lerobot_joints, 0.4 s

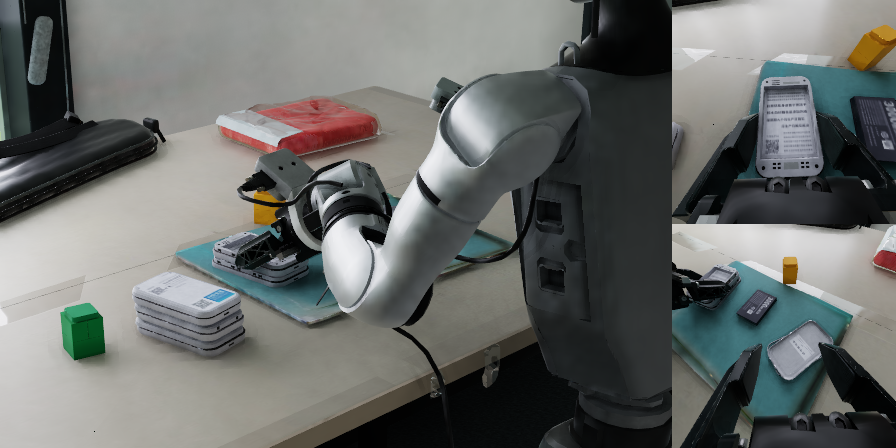R joints -29 -40 5 -24 47 70 6, 333 -103 70, 64 47 -61, 58 -81 -2, 63. L joints -34 19 -20 -3 -58 44 58, 373 109 27, 80 15 -58, 18 -98 0, 60. Camera -626 849 550, 71 -60 -37, -65 -76 0
{"right_j1.pos": -28.6, "right_j2.pos": -40.4, "right_j3.pos": 4.8, "right_j4.pos": -23.8, "right_j5.pos": 47.0, "right_j6.pos": 69.7, "right_j7.pos": 5.6, "right_grip.pos": 77, "left_j1.pos": -33.7, "left_j2.pos": 18.7, "left_j3.pos": -20.1, "left_j4.pos": -2.9, "left_j5.pos": -57.8, "left_j6.pos": 44.2, "left_j7.pos": 57.8, "left_grip.pos": 73}

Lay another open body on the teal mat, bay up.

{"right_j1.pos": -28.6, "right_j2.pos": -40.4, "right_j3.pos": 4.8, "right_j4.pos": -23.8, "right_j5.pos": 47.0, "right_j6.pos": 69.7, "right_j7.pos": 5.6, "right_grip.pos": 77, "left_j1.pos": -34.0, "left_j2.pos": 18.5, "left_j3.pos": -18.8, "left_j4.pos": -4.6, "left_j5.pos": -59.7, "left_j6.pos": 46.5, "left_j7.pos": 59.5, "left_grip.pos": 59}
